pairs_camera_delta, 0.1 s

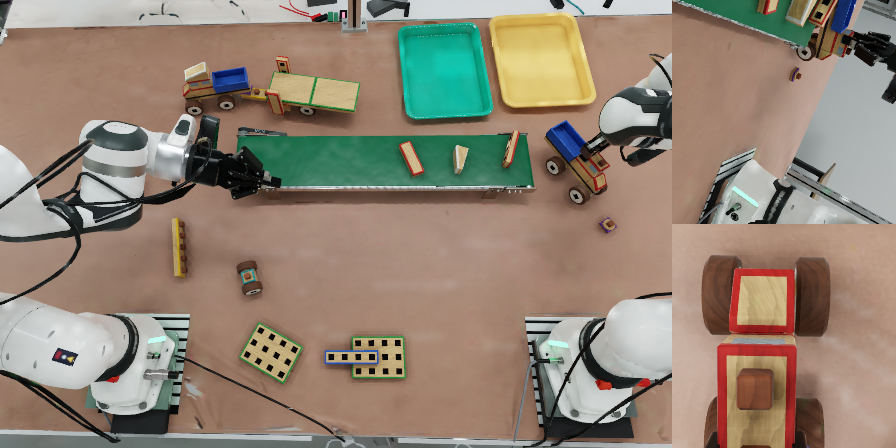R 624 -174 979, 4 32 95, -87 47 -12, 32. L -126 -87 828, 95 20 24, 31 -65 -70, 0. Camera 1024, -4 -31 -95

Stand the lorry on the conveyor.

R: position x=+5 y=-10 z=+10 rotation rx=+0.1 ry=+0.2 rz=+0.0 grip=-32 | L: position x=+0 y=+0 z=+0 rotation rx=+0.0 ry=+0.0 rz=+0.1
